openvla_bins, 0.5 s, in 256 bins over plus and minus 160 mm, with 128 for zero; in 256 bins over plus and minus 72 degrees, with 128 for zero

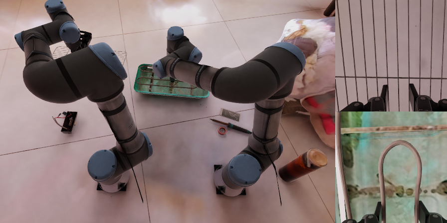R 32 -200 1141, -1 49 87, -12 87 -49, 51. L -462 -277 1062, -1 50 87, -9 86 -50, 32. Camera 985, 1 -49 -87

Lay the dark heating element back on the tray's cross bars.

128 128 128 128 128 128 31 128 128 128 128 128 128 0
